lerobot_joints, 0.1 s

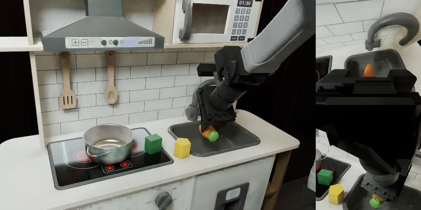R joints -14 105 60 -4 -3 -2, 422 -95 33, 65 -11 -75, -18 -98 -2, 34. Camera -115 347 387, 82 -42 -39, -43 -90 6
{"j1.pos": -13.6, "j2.pos": 105.2, "j3.pos": 60.1, "j4.pos": -3.8, "j5.pos": -2.8, "j6.pos": -1.8, "grip.pos": 45}

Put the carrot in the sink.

{"j1.pos": -14.9, "j2.pos": 111.6, "j3.pos": 58.6, "j4.pos": 2.4, "j5.pos": -5.0, "j6.pos": -5.9, "grip.pos": 0}
